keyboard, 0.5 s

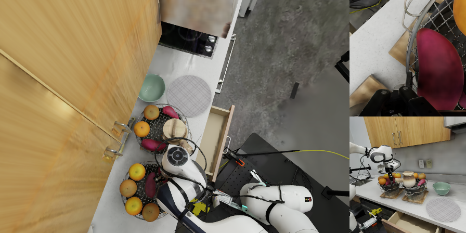R -38 1128 35, -13 98 -16, -83 -20 -52, 62. Camera 1510, 0 96 27, 100 0 0

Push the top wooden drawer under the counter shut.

> d8 r35 w4 x1
